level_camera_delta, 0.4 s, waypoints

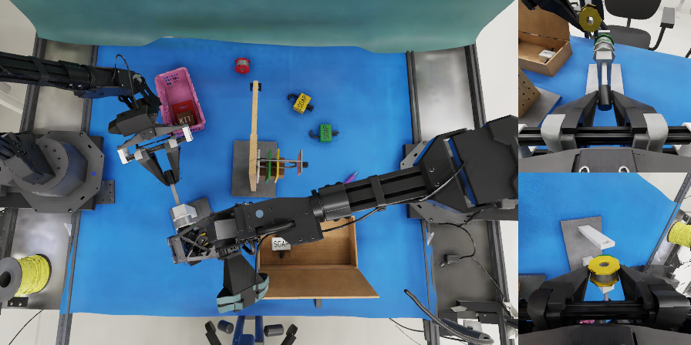R -110 615 -21, -47 87 -16, -82 -49 -30, 37. L -189 658 114, 32 34 -88, -94 0 -34, 18. Camera 771, 1 98 19, 100 -1 0

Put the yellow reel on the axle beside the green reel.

R499501493499499501489 L500500506501500499497
